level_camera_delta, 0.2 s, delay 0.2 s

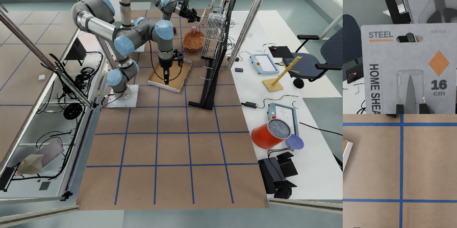R -35 640 608, 0 100 0, 2 0 -100, 88. L 228 631 1278, 93 32 -20, -30 29 -91, 16. Camera 997, -1 87 48, 100 1 0

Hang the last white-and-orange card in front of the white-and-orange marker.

L506444460475495483484
